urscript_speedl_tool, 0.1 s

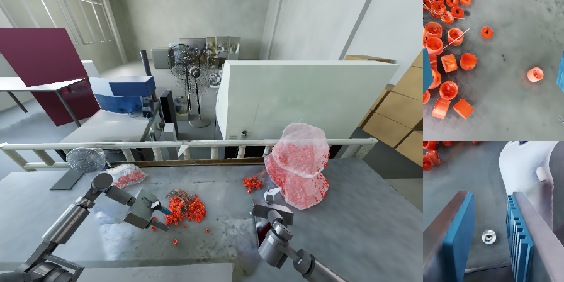R 261 660 374, 19 71 68, 96 0 -27, 19. L -194 660 294, 74 67 -11, 16 -34 -93, 74. Base. Camera 727, 0 61 80, 100 0 0

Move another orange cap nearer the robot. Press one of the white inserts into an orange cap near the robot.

speedl(in_tool([-0.005, -0.003, 0.011, 0.00, 0.00, 0.00]), a=5) # right
rq_move(191) # right
speedl(in_tool([0.000, 0.000, 0.000, 0.00, 0.00, 0.00]), a=5) # left
rq_move(0) # left
set_base([0.000, 0.000, 0.00])
